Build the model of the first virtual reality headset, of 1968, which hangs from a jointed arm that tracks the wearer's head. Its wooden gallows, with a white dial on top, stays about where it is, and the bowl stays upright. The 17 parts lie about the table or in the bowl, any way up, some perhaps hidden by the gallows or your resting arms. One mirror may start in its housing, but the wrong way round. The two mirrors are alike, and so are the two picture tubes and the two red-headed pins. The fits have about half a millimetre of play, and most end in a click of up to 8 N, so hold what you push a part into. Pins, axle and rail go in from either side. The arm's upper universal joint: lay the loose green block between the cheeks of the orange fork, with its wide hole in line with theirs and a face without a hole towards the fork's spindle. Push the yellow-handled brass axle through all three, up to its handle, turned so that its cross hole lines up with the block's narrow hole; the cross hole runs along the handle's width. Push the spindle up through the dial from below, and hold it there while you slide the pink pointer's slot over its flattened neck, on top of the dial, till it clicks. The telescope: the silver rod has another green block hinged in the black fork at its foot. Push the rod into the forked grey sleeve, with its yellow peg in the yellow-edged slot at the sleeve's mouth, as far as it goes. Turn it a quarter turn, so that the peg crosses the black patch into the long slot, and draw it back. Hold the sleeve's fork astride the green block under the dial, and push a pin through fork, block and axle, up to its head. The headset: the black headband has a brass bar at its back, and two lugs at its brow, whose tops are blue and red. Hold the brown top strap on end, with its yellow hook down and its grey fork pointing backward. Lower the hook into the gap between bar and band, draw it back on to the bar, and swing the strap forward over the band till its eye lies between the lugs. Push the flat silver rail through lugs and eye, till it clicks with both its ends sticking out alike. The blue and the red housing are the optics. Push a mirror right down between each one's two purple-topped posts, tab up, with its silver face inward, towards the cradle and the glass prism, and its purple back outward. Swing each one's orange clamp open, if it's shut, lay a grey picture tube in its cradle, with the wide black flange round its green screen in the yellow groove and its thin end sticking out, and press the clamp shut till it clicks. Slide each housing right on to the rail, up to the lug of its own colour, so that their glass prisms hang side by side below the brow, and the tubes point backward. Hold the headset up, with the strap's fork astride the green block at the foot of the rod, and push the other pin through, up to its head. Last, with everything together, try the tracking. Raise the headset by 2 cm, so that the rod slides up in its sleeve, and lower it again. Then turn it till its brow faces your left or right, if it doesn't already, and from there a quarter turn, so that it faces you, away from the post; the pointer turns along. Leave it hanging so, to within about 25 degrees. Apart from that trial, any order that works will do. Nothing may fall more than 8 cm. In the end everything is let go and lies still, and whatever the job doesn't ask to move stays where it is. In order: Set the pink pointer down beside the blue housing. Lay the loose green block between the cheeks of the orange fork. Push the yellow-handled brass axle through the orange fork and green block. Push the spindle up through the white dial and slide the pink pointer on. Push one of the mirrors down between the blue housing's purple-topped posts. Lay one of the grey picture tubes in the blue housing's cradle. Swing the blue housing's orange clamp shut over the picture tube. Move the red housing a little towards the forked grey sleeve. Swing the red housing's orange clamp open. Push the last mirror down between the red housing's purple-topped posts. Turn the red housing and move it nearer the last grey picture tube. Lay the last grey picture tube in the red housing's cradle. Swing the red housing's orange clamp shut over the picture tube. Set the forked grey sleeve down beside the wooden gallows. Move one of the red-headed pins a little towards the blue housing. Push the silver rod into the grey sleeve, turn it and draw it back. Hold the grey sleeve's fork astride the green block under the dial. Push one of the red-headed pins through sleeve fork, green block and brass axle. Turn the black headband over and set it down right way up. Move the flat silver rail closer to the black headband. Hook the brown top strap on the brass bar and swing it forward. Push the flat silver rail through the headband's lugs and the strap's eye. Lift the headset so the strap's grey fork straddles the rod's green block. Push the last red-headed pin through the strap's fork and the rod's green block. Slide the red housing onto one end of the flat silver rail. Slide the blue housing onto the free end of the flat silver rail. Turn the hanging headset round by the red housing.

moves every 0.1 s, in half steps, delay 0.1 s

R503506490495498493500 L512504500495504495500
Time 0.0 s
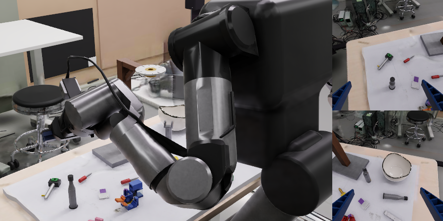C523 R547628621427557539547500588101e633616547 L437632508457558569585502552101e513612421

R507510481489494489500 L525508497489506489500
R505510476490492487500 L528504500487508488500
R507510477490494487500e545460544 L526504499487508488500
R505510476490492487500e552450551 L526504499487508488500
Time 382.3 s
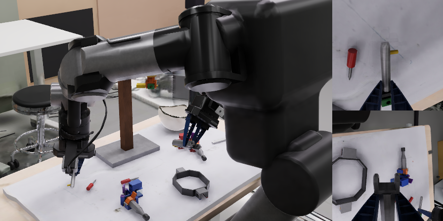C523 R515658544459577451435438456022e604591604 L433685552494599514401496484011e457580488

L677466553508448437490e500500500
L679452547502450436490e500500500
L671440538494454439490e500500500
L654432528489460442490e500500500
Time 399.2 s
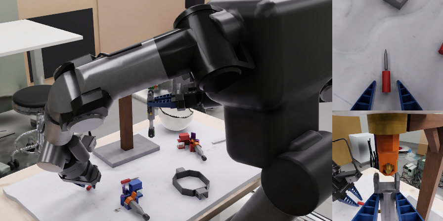C523 R486635573401515502502500600022e621615574 L442693543513579560597501478030e456587465

L501508504
L500504502500498498470
L500502500500498498470
L500500500500498500484
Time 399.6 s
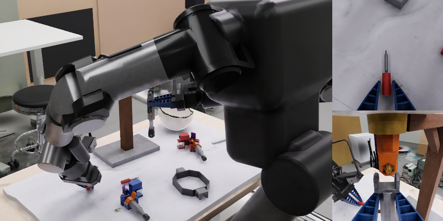C523 R486635573401515502502500600022e621615574 L442693544514579560597500478014e456588466

L500502498500500500489
L500502498500500500489
L498500498500498500490
L500500500
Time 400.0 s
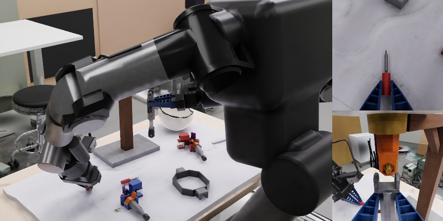C523 R486635573401515502502500600022e621615574 L442693544513579560598500478012e456588466

hold
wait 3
L499472492
L496444483
L491412489
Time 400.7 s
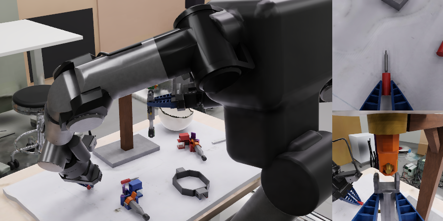C523 R486635573401515502502500600022e621615574 L442688542513579560598499479012e454583463

L497396496
L498434502
L498478504
L504500501
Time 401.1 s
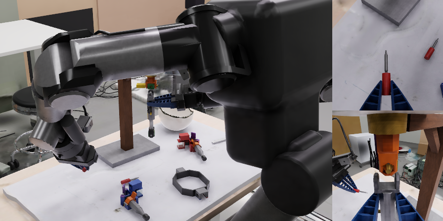C523 R486635573401515502502500600022e621615574 L441676541513579560598500479012e451572459

L502498502
L502498502
L502498502
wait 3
L513488508501498492490e500498498
L550458522504488470490e499488496
L591416542507480442490e497474494
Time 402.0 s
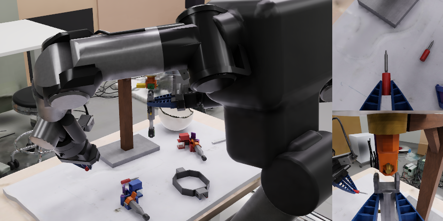C523 R486635573401515502502500600022e621615574 L446672543519577561598490482012e451570459

L624374552506476422490e497466492
L638340552503478412490e498460488
L642320542500484409490e498458486
L627324528497492417490e500462488
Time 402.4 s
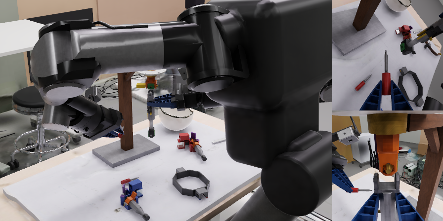C523 R486635573401515502502500600022e621615574 L475642553550554568575433497012e451564457

L597350514498498435490e501470490
L558404505499500460490e501480492
L520460501498500484490e501492496
L502492500
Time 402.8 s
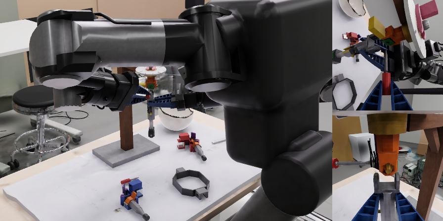C523 R486635573401515502502500600022e621615574 L488621554565536567549413499011e451559455

hold
hold
hold
R502498502
R503496504
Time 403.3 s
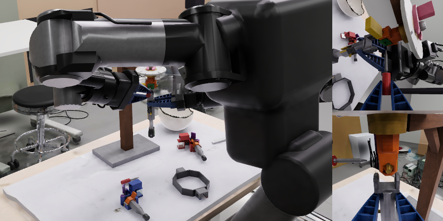C523 R486635573401515502502500600022e621615574 L488621555565536567550413499011e451559455

R503496506502500500490
R503494506
R501492504
R500490502
